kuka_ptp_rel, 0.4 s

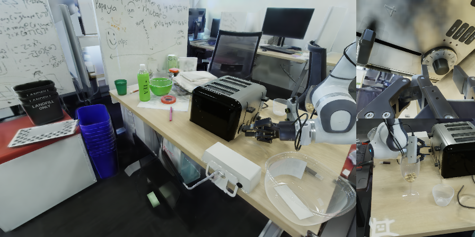R joints -32 35 3 -141 123 112 70, 521 -79 51, 85 42 -31, -10 -46 -88, 39. Camera 263 514 468, 65 -54 -54, -63 -78 3

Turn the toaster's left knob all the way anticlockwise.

PTP_REL {A1 0.06, A2 -0.09, A3 0.05, A4 -0.09, A5 0.23, A6 0.07, A7 0.08}
GRIP(0.0)
